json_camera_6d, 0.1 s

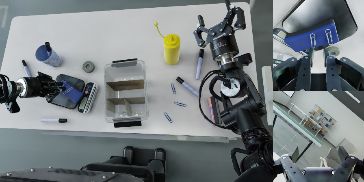R 241 -262 641, -16 -96 21, 67 -27 -70, 87. L -312 -18 842, 52 -4 85, -55 -78 29, 23. Camera 851, -16 -25 -95
{"right": {"position": [0.241, -0.262, 0.641], "rotation": [-0.728, -0.030, -0.685, 0.666, -0.266, -0.697], "gripper": 0.087}, "left": {"position": [-0.312, -0.018, 0.842], "rotation": [-0.657, 0.620, 0.428, -0.548, -0.783, 0.294], "gripper": 0.023}}

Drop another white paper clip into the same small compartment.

{"right": {"position": [0.241, -0.262, 0.641], "rotation": [-0.728, -0.030, -0.685, 0.666, -0.266, -0.697], "gripper": 0.087}, "left": {"position": [-0.310, -0.018, 0.842], "rotation": [-0.656, 0.622, 0.428, -0.548, -0.782, 0.296], "gripper": 0.024}}
